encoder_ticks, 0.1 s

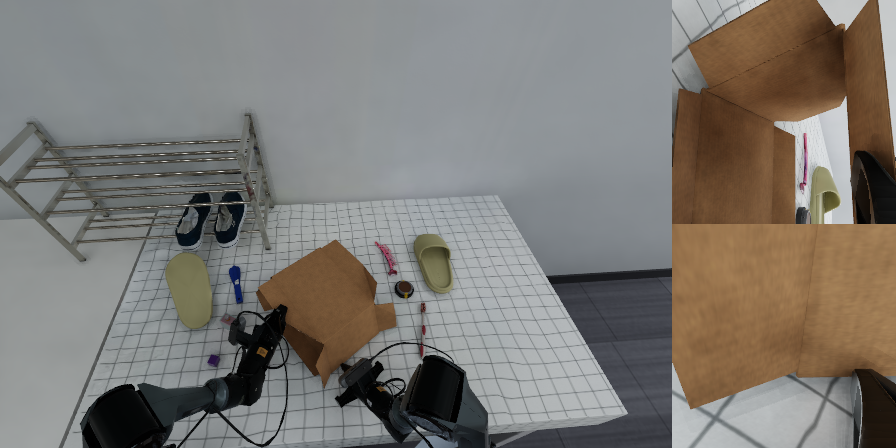R joints 59 112 -16 24 -60 1, 228 -52 10, 69 50 -53, 59 -81 1, 0. L joints -46 90 -25 -36 -50 -63, 335 110 146, 92 -27 -28, 20 -29 94, 3. Camera -73 -9 926, 67 -3 -74, -4 -100 1
2722,3325,1871,2326,1370,2063,0,1527,3076,1763,1634,1483,1336,3

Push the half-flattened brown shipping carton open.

2722,3325,1871,2326,1370,2063,0,1484,3066,1773,1594,1484,1350,0
